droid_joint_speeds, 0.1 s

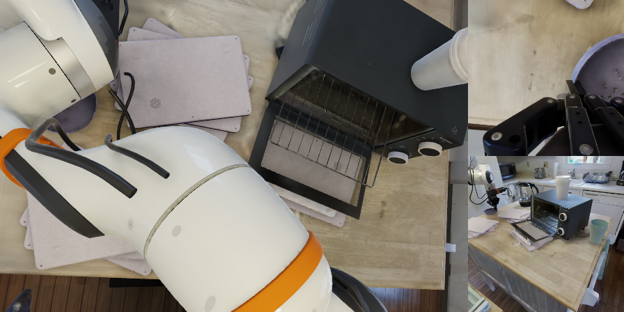R joints 11 54 22 -73 -20 123 -54, 666 338 45, -2 2 -100, -100 0 2, 3. Camera 454 202 735, 7 -26 -96, -3 -97 26

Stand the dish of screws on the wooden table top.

[0.00, 0.05, 0.00, 0.00, -0.02, 0.05, 0.01, 1.00]
